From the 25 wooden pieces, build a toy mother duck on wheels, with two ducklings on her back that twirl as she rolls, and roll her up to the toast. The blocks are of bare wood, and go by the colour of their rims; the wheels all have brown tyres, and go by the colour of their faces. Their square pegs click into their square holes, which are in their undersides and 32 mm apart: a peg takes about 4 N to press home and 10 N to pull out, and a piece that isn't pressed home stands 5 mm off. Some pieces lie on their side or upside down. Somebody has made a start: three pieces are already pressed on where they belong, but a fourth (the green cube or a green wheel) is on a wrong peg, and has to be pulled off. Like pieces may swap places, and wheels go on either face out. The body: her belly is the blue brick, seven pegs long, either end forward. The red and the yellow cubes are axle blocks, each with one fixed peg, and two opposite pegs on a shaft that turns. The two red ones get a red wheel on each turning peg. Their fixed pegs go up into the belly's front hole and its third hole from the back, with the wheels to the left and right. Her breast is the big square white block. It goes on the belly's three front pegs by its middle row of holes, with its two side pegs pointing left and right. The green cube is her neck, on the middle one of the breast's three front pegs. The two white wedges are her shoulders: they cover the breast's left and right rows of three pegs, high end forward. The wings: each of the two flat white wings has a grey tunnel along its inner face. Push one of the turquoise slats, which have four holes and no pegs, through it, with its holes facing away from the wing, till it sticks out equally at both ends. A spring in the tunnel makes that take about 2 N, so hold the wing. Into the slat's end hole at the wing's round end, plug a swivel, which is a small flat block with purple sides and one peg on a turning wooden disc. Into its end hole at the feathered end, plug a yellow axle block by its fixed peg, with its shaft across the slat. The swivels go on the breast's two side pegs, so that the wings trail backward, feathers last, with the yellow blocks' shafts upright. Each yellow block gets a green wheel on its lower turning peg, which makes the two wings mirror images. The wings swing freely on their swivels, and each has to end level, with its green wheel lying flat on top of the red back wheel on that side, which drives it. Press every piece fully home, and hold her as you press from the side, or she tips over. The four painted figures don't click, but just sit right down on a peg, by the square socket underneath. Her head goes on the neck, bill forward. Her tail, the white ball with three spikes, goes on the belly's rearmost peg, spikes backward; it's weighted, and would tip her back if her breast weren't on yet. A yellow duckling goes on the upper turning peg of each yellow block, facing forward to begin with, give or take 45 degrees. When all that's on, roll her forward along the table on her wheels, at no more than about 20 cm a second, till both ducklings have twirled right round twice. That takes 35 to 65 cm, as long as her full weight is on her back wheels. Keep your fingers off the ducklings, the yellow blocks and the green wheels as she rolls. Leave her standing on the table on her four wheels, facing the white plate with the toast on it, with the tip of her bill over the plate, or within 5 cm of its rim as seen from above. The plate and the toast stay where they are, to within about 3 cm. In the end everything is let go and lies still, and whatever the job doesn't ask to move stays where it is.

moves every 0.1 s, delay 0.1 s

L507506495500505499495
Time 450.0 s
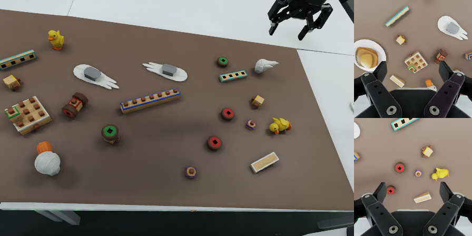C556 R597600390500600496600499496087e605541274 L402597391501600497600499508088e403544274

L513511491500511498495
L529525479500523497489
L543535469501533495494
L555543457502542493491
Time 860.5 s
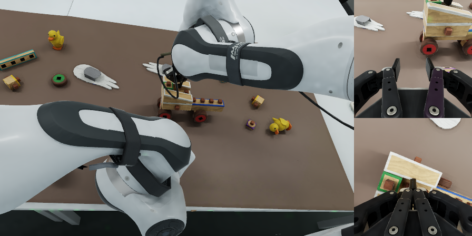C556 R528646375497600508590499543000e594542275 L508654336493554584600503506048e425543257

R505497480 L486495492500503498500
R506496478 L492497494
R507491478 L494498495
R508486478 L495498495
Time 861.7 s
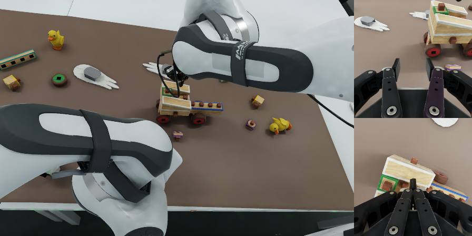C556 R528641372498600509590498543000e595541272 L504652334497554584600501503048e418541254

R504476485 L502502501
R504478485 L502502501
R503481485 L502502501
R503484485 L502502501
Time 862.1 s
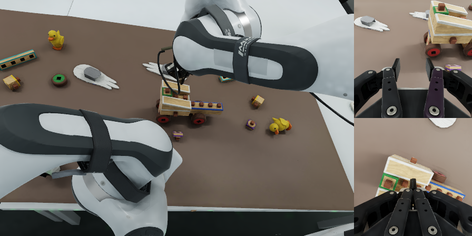C556 R528638373498600509590497543000e595541271 L504652334497554584600501503048e418541254

R503486484 L502502501
R503486484 L502502501
R504487484 L502502501
R502487486 L502502501
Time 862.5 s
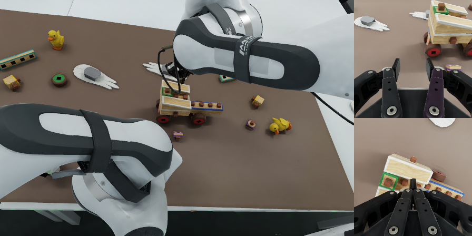C556 R529637371499600508590498543000e595541270 L504652334497554584600501503048e418541254

R502491489 L502501501
R501497492 L502500501
R501502495 L502499501
R500505497
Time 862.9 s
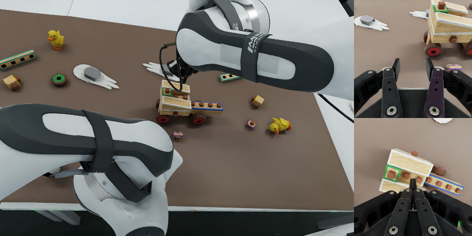C556 R529633369498600508591499542000e596540267 L505653334497554584600501503048e418541255

R499504500
R498502502
R498500503
R498500504
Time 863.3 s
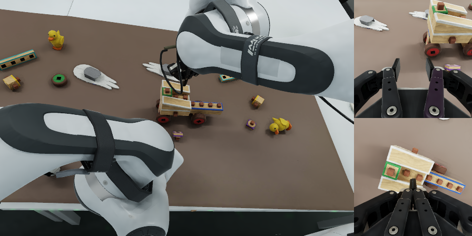C556 R529635368498600507591499542000e596540267 L505652334497554584600501503048e419541255

R498500504
R499500503
R499500502
hold
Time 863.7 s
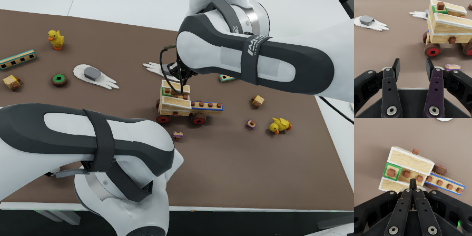C556 R529634368498600508591499542000e596540267 L505652334497554584600501503048e419541255

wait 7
R508501502 L508505501497499500500
R517501502499500500500 L517510502494499500500
R538500504498500500500 L538523504485499500505
R557500504497500499500 L556536505477499500505
R571498502497500499500 L567545508473499501506
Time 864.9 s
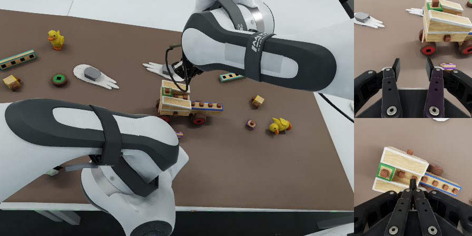C556 R536635371497600506590500543000e598540267 L512655334498561579600500503052e424543258

R578496499497500498500 L572550512472499501500
R566494494497500498500 L559548514478499501500
R551494490 L546543515483499500500
R529494488 L528532510489499500500
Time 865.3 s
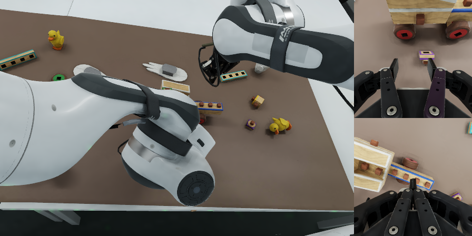C556 R556635374498600504590500543000e601539264 L528668339497577564600501504054e437549266

R515496488 L517520506493500500500
R508496488 L510508500496500499500
R506497490 L506501497496500499500
R506497490 L505498496497500499500
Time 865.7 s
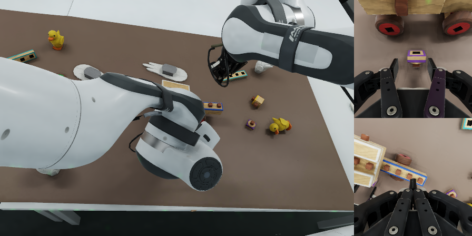C556 R558635374498600504590500543000e602539263 L531674341496579561600502504054e443553271

R506496490 L504498495497500499500
R505496492 L503498495497500500500
R504497494 L503498495497500500500
R502498497 L503498496
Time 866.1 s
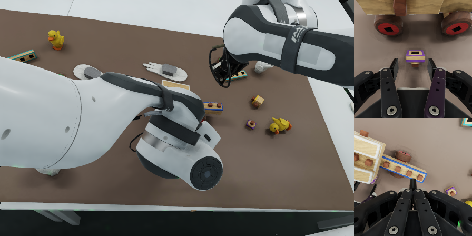C556 R559634372499600503590500543000e602538261 L532674341496580560600502504054e443553271

L502498497
L501499497
L500499498
L499499498
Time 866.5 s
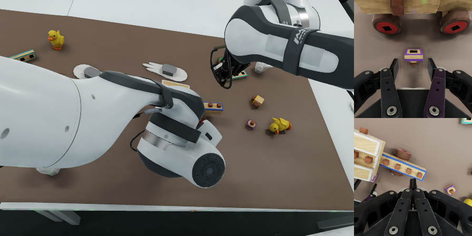C556 R560634371499600503590500543000e602538260 L533673341496581559600501504054e443553271

hold
hold
hold
hold
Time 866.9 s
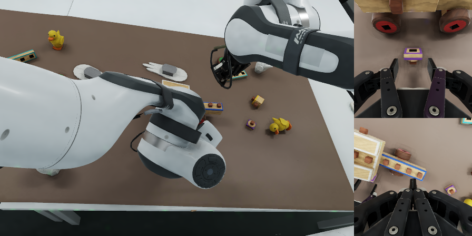C556 R560634371499600503590500543000e602538260 L532673340496581559600502504054e443553271

L498499500
L498499500
L498499500
L498499500
L498499500
L498500500
L498500500
L498500500
L498500500
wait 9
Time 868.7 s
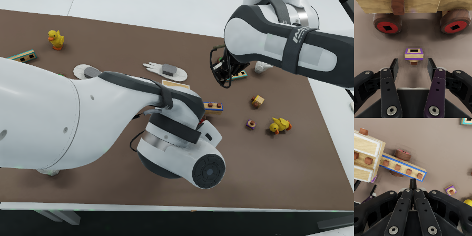C556 R560634372499600503590500543000e602538261 L532673340496581559600502504054e443553271

hold
L500504502
L500507504
L500509506
L502509505
L504510506
L505512506499501498500
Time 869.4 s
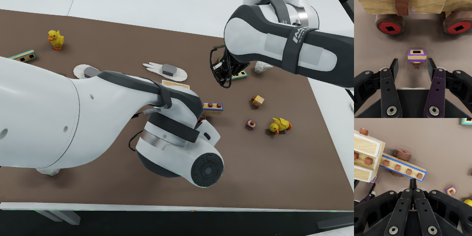C556 R560634372499600503590500543000e602538261 L531674341495581559600502505054e443553271

L506514507
L507514507
L507514506
L508512505
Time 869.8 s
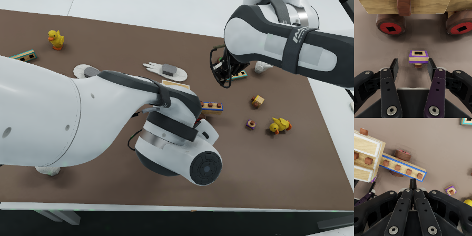C556 R560634372499600503590500543000e602538261 L530675342495581558600502505054e443554271

L509510505
L509509505
L509508505
L508508505
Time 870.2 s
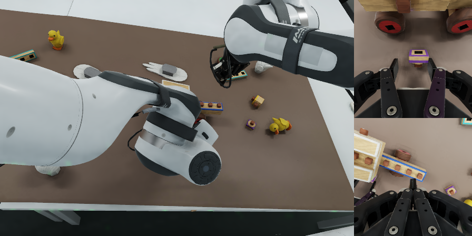C556 R560634372499600503590500543000e602538261 L531676342496582558600502505054e444554272

L507505506
L506502506502501499460
L504500504502500499460
L503499502501500500460
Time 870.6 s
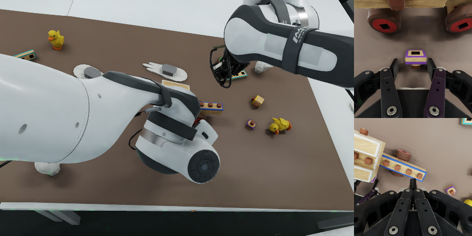C556 R560634372499600503590500543000e602538261 L532678343497581558600501504038e445555273

L501499499501500500462
L500499499500500500469
L499499498500500500469
L499499498500500500469
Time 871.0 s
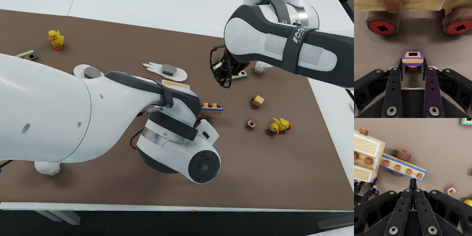C556 R560634372499600503590500543000e602538261 L533678344497581559600501504031e445555273

hold
L498499499
L498499500
L498499500
L498499500
L498499500
L498499500
L498499500
L498499500
L498499500
L498499500
L498499499
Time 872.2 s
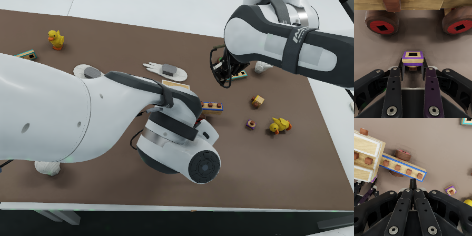C556 R560634372499600503590500543000e602538261 L533678343497581558600501504031e445555273

L499499499
L499499499
L499499499
L499499499
L499499499
L499499499
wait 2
R497501498497506503500 L499496499
R493502498494512506500 L499493500
R483504496486526512500 L498484499496501501490
R475505496479537516500 L497476498493503501490
R469507499471546518500 L492468495482508503490
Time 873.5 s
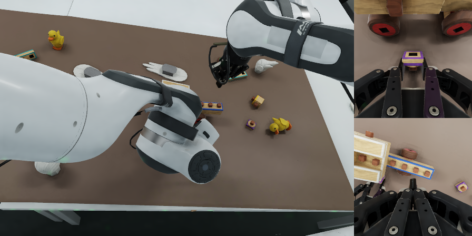C556 R555634368487599494596514524000e602539263 L533675343498581558600501503031e442554272

R477506504477534512500 L490473495482507502490
R477507506474536512500 L487470494477510503490
R483505506481525508500 L490479494481508501490
R478504503473530509500 L492480494478510501490
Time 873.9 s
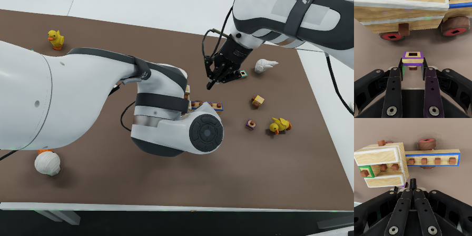C556 R548637367468592479594529484000e601540271 L529665343499591542600504494031e436550272

R474503501466536510500 L491479496476511502490
R469504500456541510500 L495484503480509501490
R468507502451541508500 L500487512486506500490
R472508504455534506500 L506493513492503499490
